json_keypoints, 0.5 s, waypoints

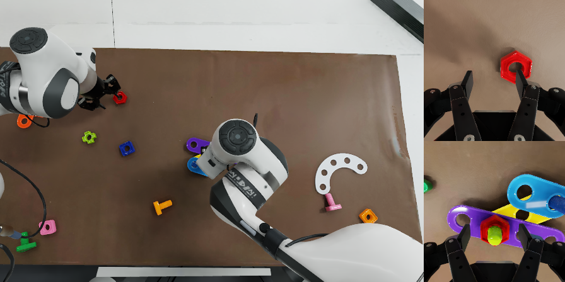R 526 -37 43, -1 1 -100, 0 100 1, 74. L 715 365 40, 0 0 -100, 68 -74 0, 59. Camera 459 14 760, 15 -2 -99, 0 -100 2
{"right": {"points": [526.7, -37.4, 163.3, 525.5, -83.4, 43.0, 525.5, 10.3, 43.6]}, "left": {"points": [715.6, 364.6, 159.9, 742.0, 335.7, 39.7, 688.4, 394.3, 40.0]}}

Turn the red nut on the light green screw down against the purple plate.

{"right": {"points": [531.3, -38.8, 157.6, 531.6, -86.0, 37.7, 530.6, 8.0, 37.6]}, "left": {"points": [715.5, 364.6, 159.9, 742.0, 335.7, 39.7, 688.5, 394.2, 40.0]}}
